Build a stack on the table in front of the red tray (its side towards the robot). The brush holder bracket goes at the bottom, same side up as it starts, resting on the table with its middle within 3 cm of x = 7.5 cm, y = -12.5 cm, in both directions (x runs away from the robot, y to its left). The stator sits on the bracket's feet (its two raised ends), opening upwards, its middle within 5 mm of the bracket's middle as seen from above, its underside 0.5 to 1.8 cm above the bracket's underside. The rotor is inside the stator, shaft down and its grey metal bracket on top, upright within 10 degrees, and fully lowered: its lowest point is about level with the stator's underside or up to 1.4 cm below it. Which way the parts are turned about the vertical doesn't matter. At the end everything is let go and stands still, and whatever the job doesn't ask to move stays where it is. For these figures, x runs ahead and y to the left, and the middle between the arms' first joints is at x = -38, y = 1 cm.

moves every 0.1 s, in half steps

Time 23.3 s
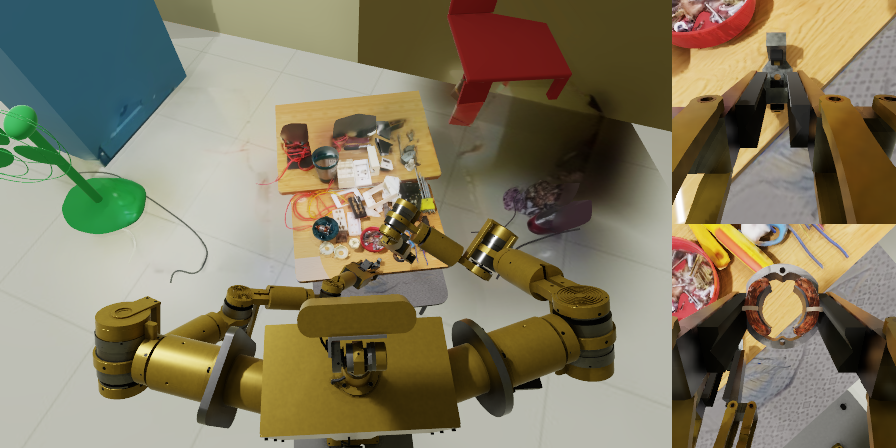C560 R550821404521594527579500439046e592747360 L528846403540577550577502436014e428751338

L500504500e503490511
L500500500500500500500
L500500500
hold
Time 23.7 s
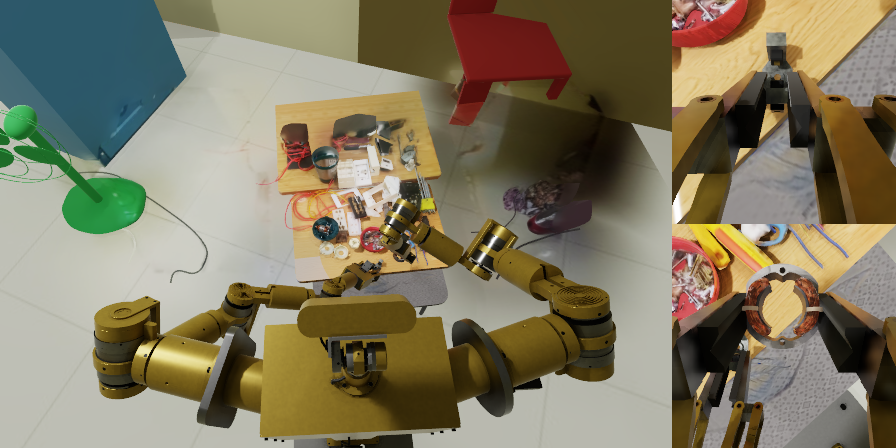C560 R550821404521594527579500439046e592747360 L529846402540577549577501436014e428749339

hold
L500500500501500501524
L499500501501500501524
L500500500500500500517
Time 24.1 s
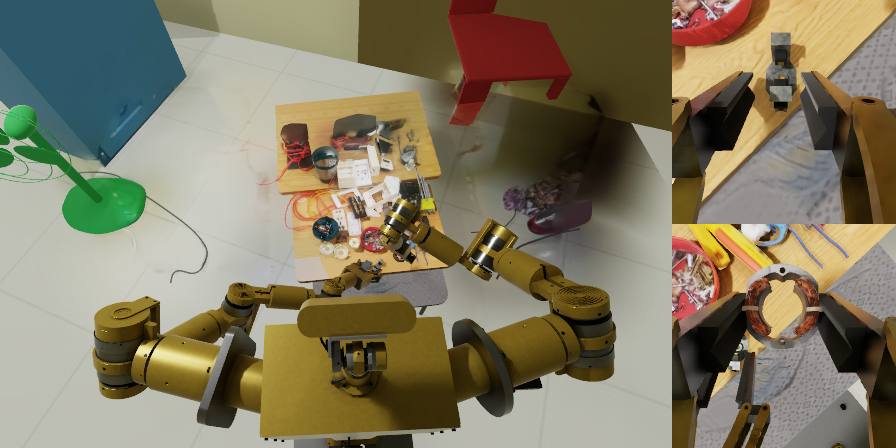C560 R550821404521594527579500439046e592747360 L528847402540577550577501436035e428749339

hold
hold
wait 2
L500476500
L500452500
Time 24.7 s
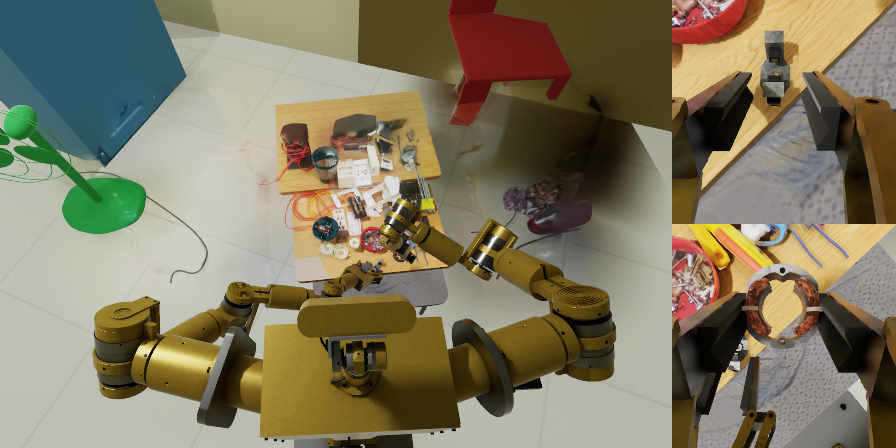C560 R550821404521594527579500439046e592747360 L528846400539578549577501436037e428749339

L469438504501492499494
L434432507501482499494
L421434506499478499489
L422434508499478499489
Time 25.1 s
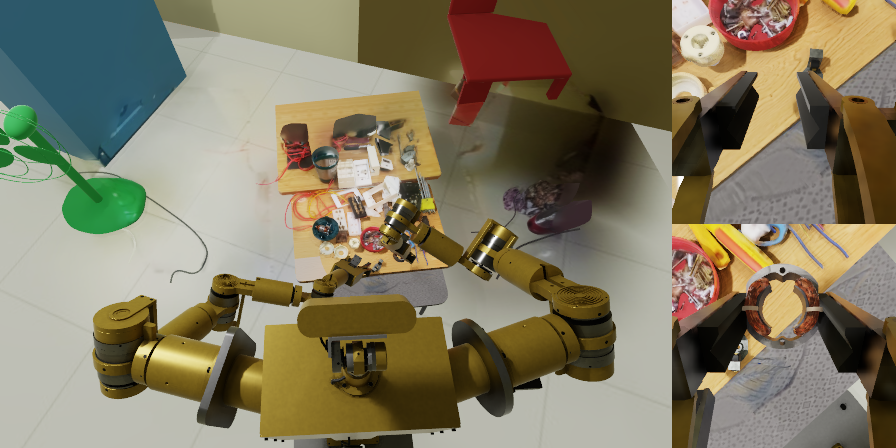C560 R550821404521594527579500439046e592747360 L515830401533578554585501447026e417749346

L424434509500478500489
L424434506500478500493
L425432505500478500500
L425434505500478500500
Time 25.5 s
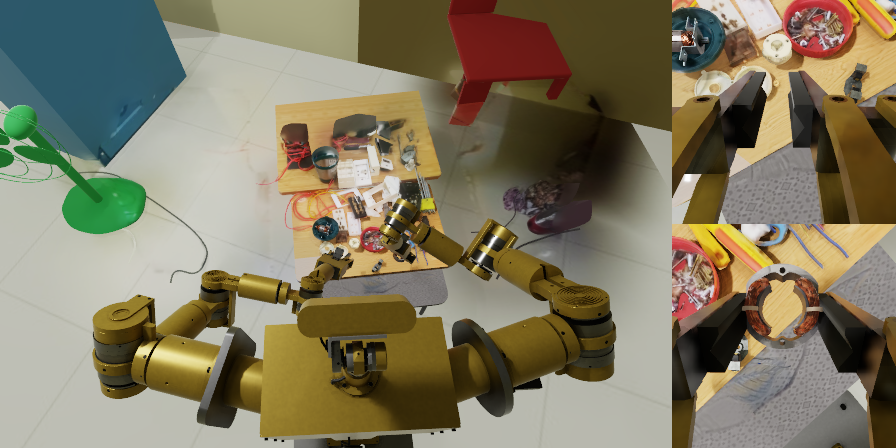C560 R550821404521594527579500439046e592747360 L498816403522578559593502463017e410749349

L428432504500478497500
L428432504500478497500
L459462503500488500500
L493490502
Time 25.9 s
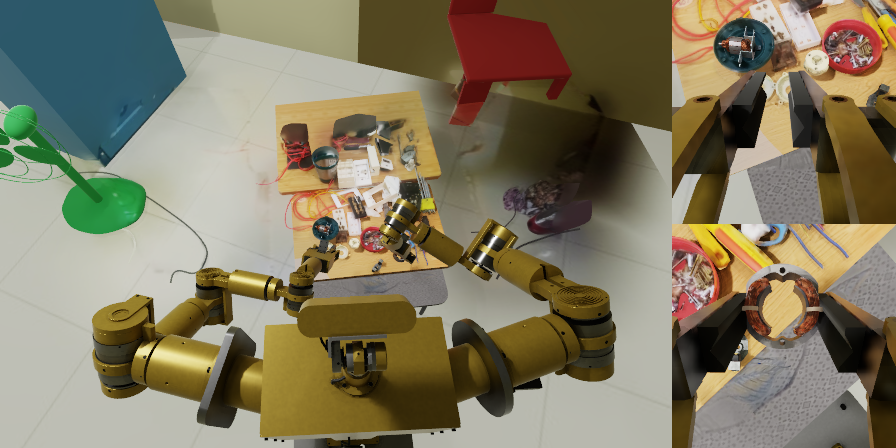C560 R550821404521594527579500439046e592747359 L486805404515578561597501474017e407749351

hold
hold
R490506502e491498498
R466522504499502501490e467496491
R441538503497502500490e441492481
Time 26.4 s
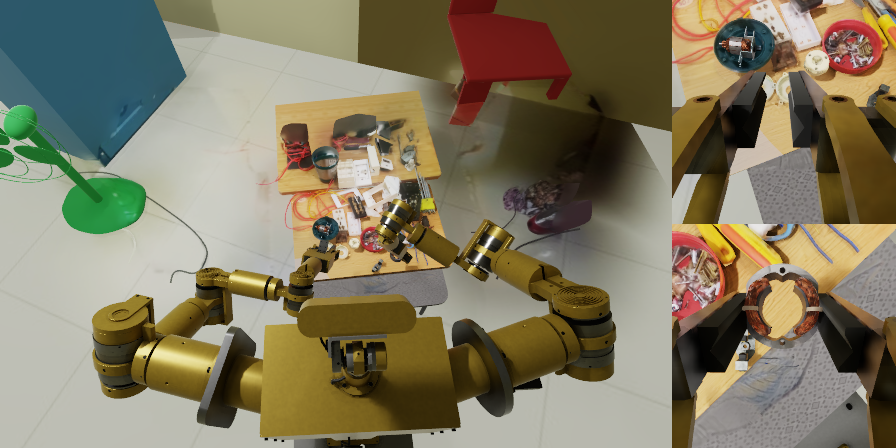C560 R546824405521594527578500438046e588747358 L486805404515578561597501474017e407748351

R430548493e424488473
R428550480496498499490e422484469
R441544473494498497490e431482472
R461526478e454486479
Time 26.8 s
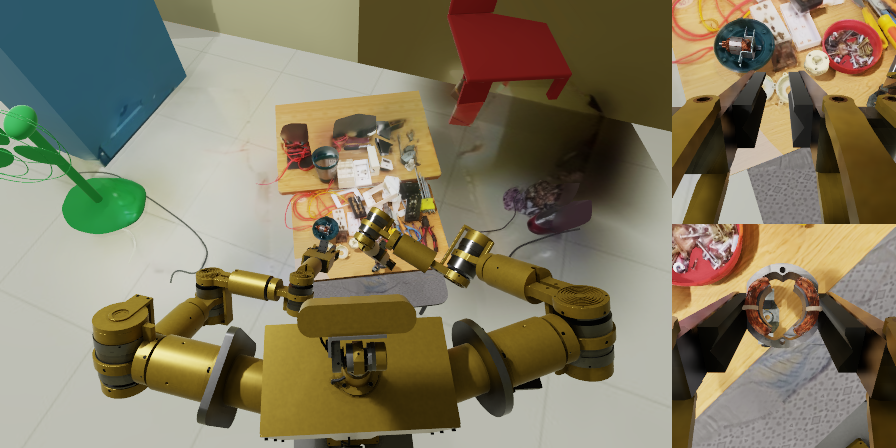C560 R533834402523594525578497438046e575744353 L486805404515578561597501474017e407748351

R481508488e480494490
R496502496
hold
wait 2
R499504501
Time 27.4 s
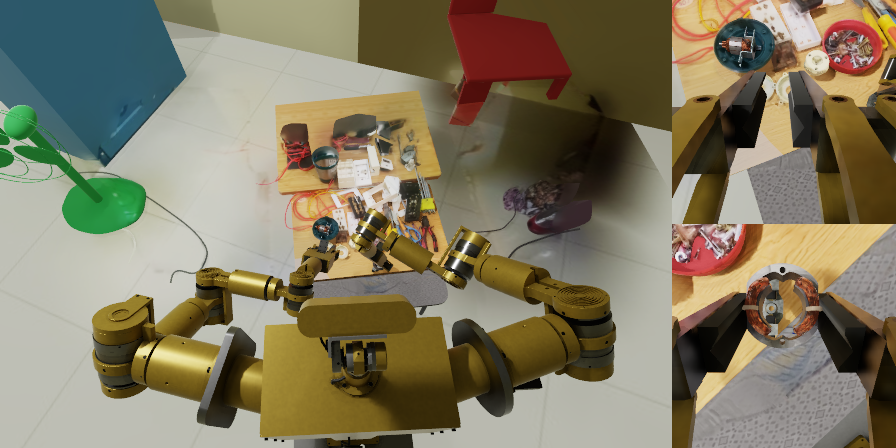C560 R532835402523594525578498438046e573744352 L486805404515578561597501474017e407748351

R497508503
R497510503
R499508501
R499506501500500497490
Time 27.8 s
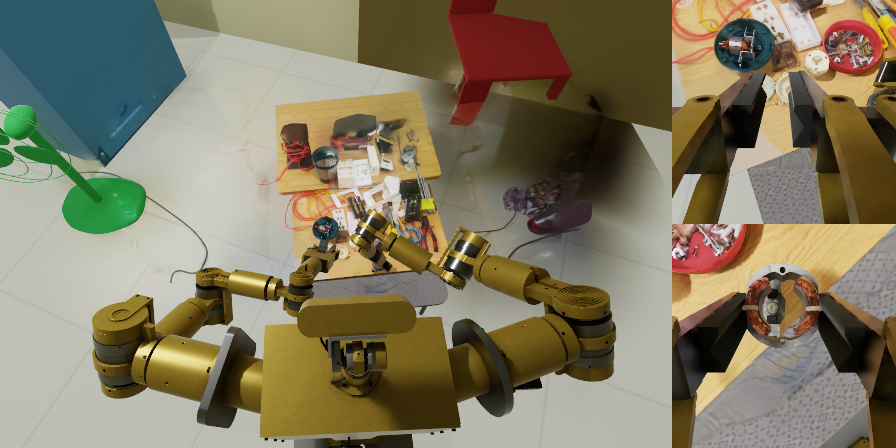C560 R532837402523594525578497438046e572743352 L486805404515578561597501474017e407748351

R497506503e489486503
R496504502
R499504504500502500490
R499506501
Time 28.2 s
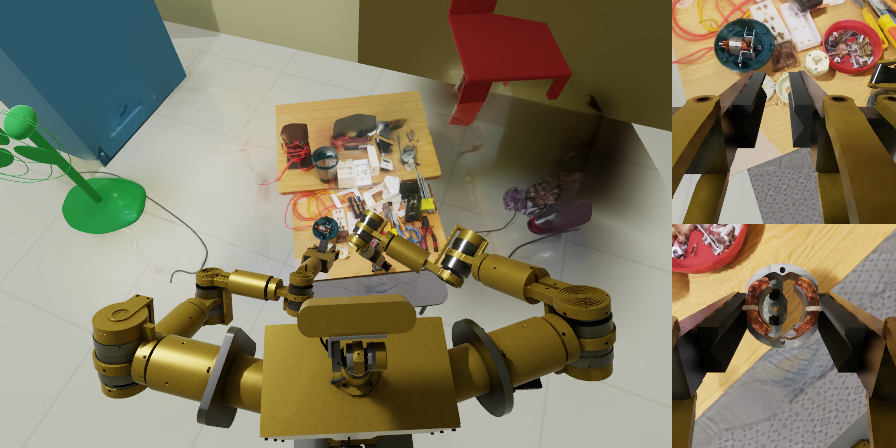C560 R531838403524594524578496438046e570741352 L486805404515578561597501474017e407748351

R499504501
R499504501
R499502501
R499502501
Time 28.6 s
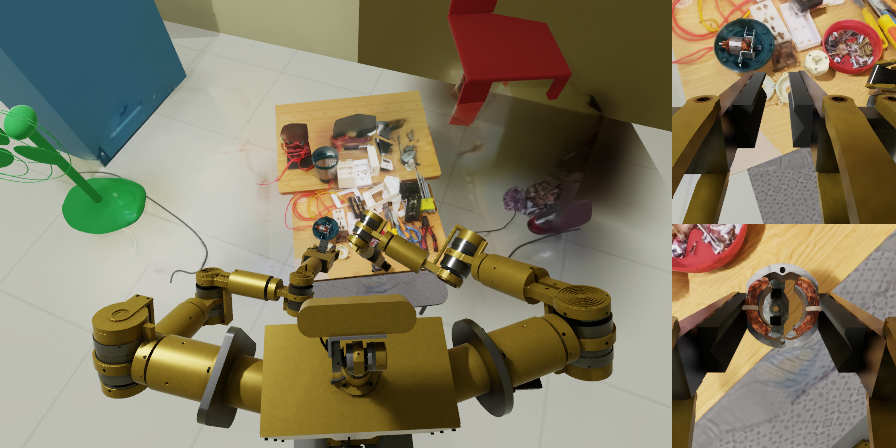C560 R531839403524594524578496438046e569741352 L486805404515578561597501474017e407748351

R499504501
R499504501
R499504501500502500490
R499504501
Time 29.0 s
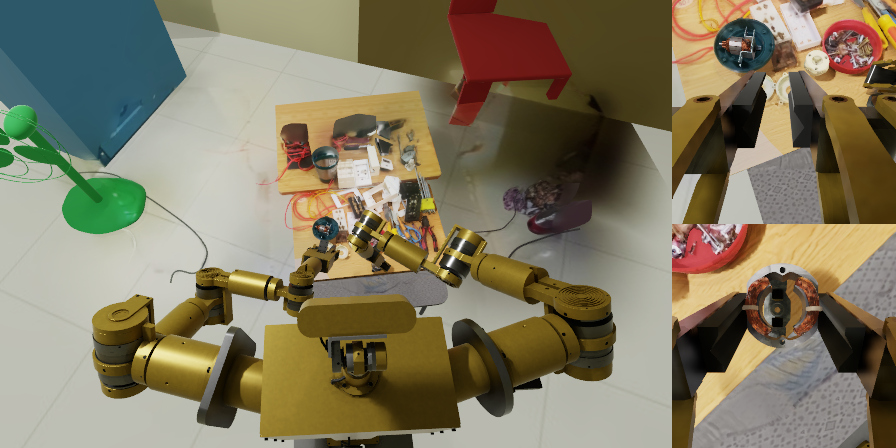C560 R531840403524594524578496437046e569740352 L486805404515578561597501474017e407748351

R499504501
R499502501e493488505
Re495488506
R500498506
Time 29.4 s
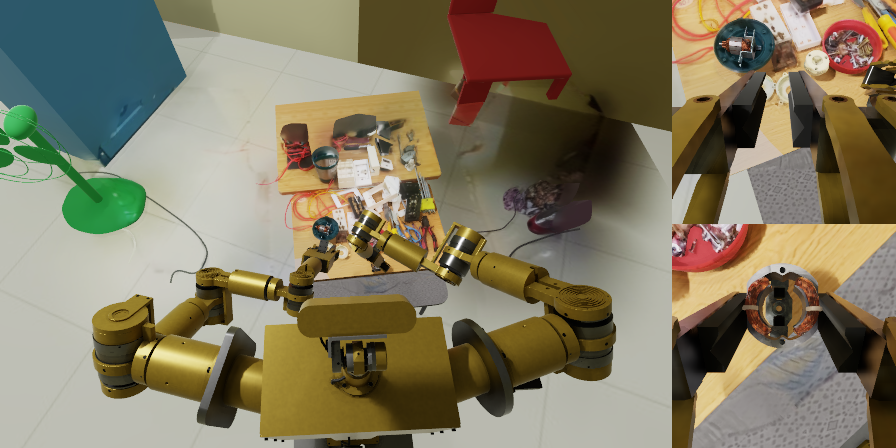C560 R530840404524594524578496437046e568739353 L486805404515578561597501474017e407748351

hold
hold
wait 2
R500502500
R499504501
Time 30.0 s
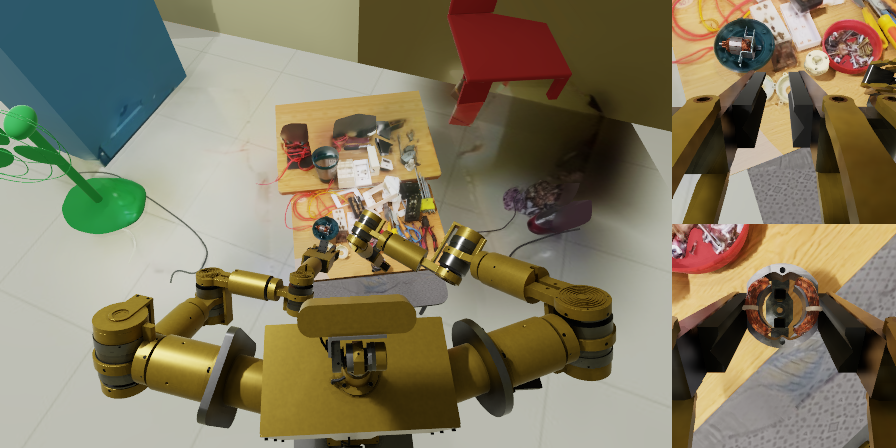C560 R531841404524594524578496437046e568739353 L486805404515578561597501474017e407748351

R499504501
R499504501
R500504500
R500504500
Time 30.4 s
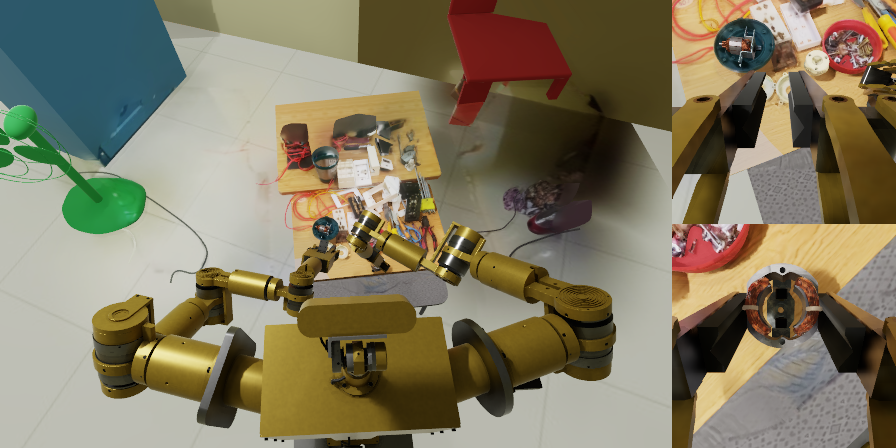C560 R530841404524594524578496437046e567738353 L486805404515578561597501474017e407748351

R499504501
R500504500
R500504500
R500506500
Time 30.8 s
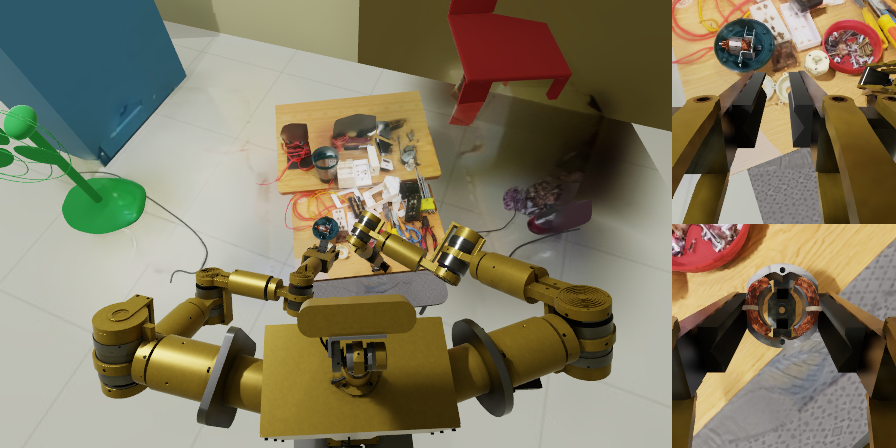C560 R530842404524594524578496437046e567738353 L486805404515578561597501474017e407748351

R500506500
R500504500
R500504500
R500506500
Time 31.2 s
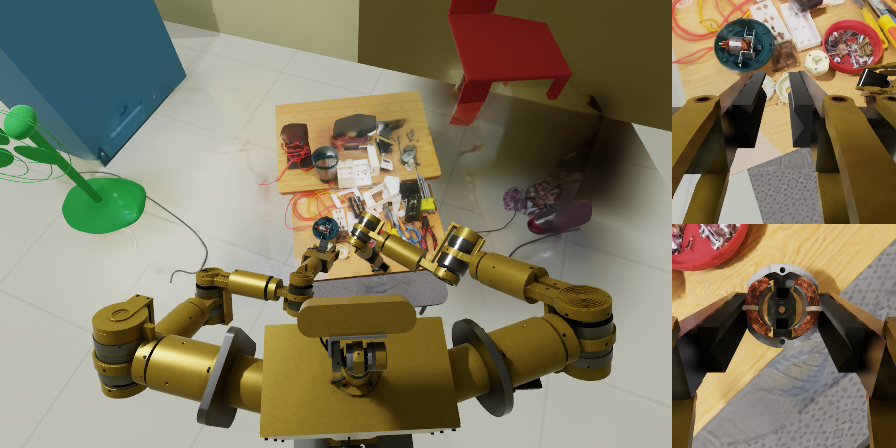C560 R530843404524594524578496437046e567738352 L486805404515578561597501474017e407748351

R500506500
R500504500
R500500500
hold
